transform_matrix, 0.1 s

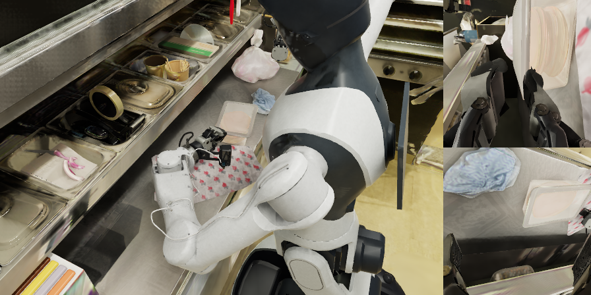R 256 -457 213, -3 36 -93, -34 87 35, 120. L 335 -117 72, -26 -96 -8, -2 8 -100, 16. Camera -47 676 843, 31 -65 -69, -90 -43 0
right matrix: -0.938 -0.345 -0.030 0.256 -0.332 0.871 0.362 -0.457 -0.098 0.350 -0.932 0.213; gripper: 0.120
left matrix: -0.967 -0.017 -0.256 0.335 0.254 0.084 -0.964 -0.117 0.038 -0.996 -0.076 0.072; gripper: 0.016

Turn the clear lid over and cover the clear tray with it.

right matrix: -0.938 -0.346 -0.031 0.256 -0.333 0.870 0.362 -0.457 -0.098 0.350 -0.932 0.213
left matrix: -0.967 -0.017 -0.256 0.334 0.253 0.084 -0.964 -0.100 0.038 -0.996 -0.077 0.073; gripper: 0.023
